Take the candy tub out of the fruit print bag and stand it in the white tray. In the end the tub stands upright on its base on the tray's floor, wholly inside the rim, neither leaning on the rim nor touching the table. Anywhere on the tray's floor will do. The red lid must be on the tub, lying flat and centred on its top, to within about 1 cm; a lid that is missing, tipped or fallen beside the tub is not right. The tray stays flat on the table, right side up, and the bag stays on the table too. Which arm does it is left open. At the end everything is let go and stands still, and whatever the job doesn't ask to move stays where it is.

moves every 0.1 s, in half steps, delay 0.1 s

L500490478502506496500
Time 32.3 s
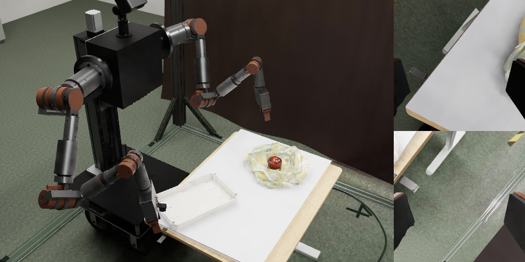C535 R462800530523596484511482402072e384776539 L587799716522596484510481402072e513780727

R499504503 L502480460503512491500
R498504504 L503472426502518489500
L503468401504520488500e518494495
L505472388505522487500e526496502
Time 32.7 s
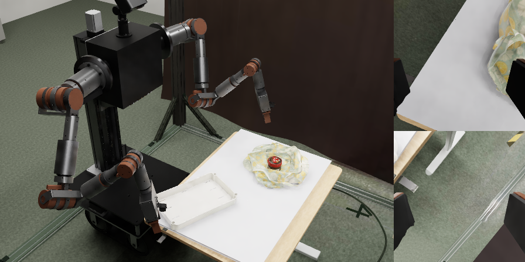C535 R462800530523596484511482402072e384775539 L586794699527594481496482402072e513779725

L506478383506524484500
L505488381506526484500
L502492381506526484500e533488495
L505498381506524484500e544490504
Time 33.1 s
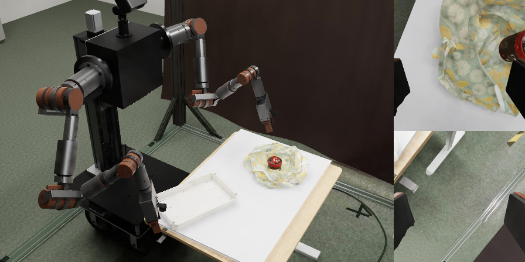C535 R462800530523596484511482402072e384775539 L586791672534592479474488404072e517776722

L506504383508526483500
L505516403506522484500
L506520416504520485500e538488503
L504520442505518489500e549492515
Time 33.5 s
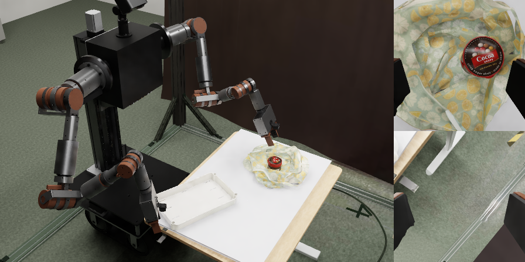C535 R462800530523596485511482402072e384775539 L587794651540589476458495409072e522774721

L509516467505514489500
L508508487501506494500
L504500499e512500507
L505498504e511498505
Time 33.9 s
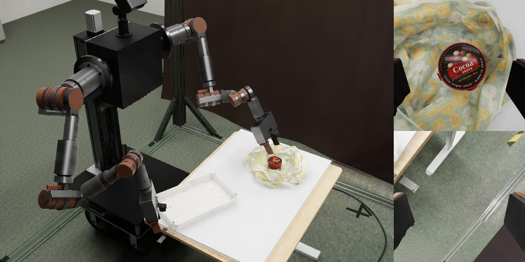C535 R462800530523596485511482402072e384775539 L586797644542587474450499413072e527773723

L507498503
L507498503
L505496504
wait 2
L512522492
L519544485
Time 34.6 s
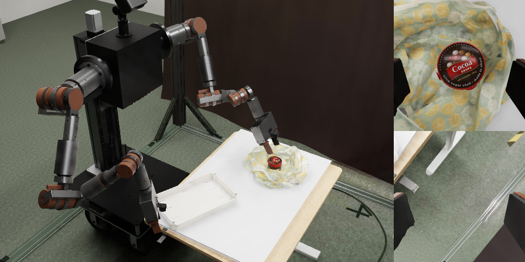C535 R462800530523596485511482402072e384775539 L587798644543587474450499413072e528773724

L511546491
L503544498e523504523
L503524501e525500519
L504504502
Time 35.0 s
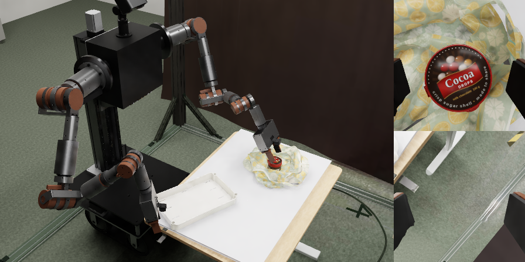C535 R462800530523596485511482402072e384775539 L590807642543587474451498413072e531774726

hold
hold
L497510499
L496518498
L497522499
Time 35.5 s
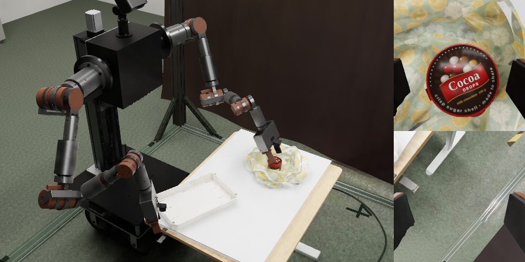C535 R462800530523596485511482402072e384775539 L590808642543587475451499413072e532774727

L498522501e514500514
L498522501e520500515
L500522500
L501512502502500499495
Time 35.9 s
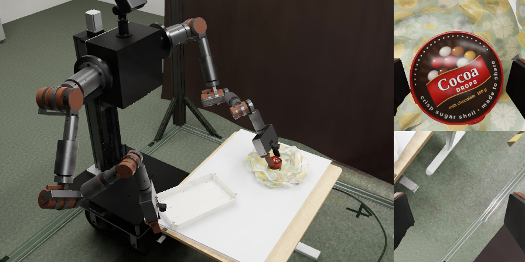C535 R462800530523596485511482402072e384775539 L589813642543587474451498413072e533775729

L501504502500500500495
L500500500500500500493
L500500500500500500493
L500500500500500500493
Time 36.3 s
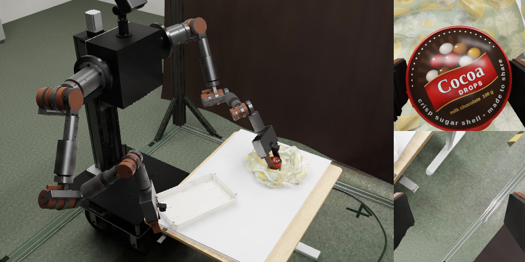C535 R462800530523596485511482402072e384775539 L589814642543587475451499413066e533775730

L500500500500500500495
L500500500500500500495
L500500500500500500507
hold
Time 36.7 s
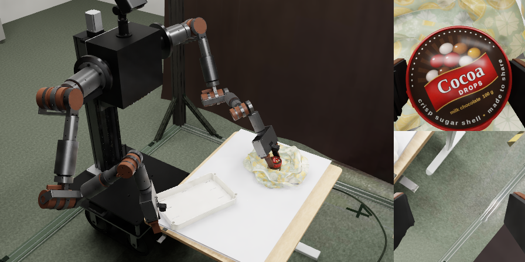C535 R462800530523596485511482402072e384775539 L589814642543587475451499413066e533775729

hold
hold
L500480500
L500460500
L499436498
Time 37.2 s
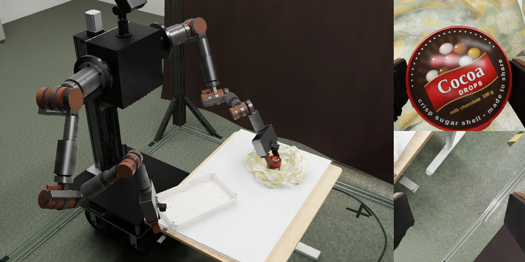C535 R462800530523596485511482402072e384775539 L589812642542587475451499413066e534774729

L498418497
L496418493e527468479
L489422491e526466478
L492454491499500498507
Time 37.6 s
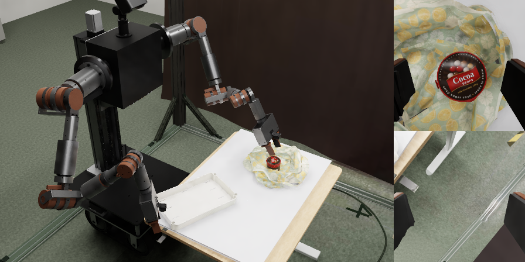C535 R462800530523596485511482402072e384775539 L588796642543587475451499413064e537770725

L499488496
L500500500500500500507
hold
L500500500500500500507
